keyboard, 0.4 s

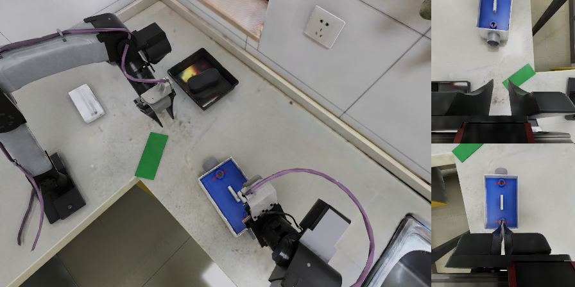R 91 580 61, -39 69 61, 82 -5 57, 2. L -136 566 307, 47 69 -56, -76 -1 -65, 35. Camera 725, 0 92 38, 100 0 0

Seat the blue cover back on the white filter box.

R> x2 L> r1 x1
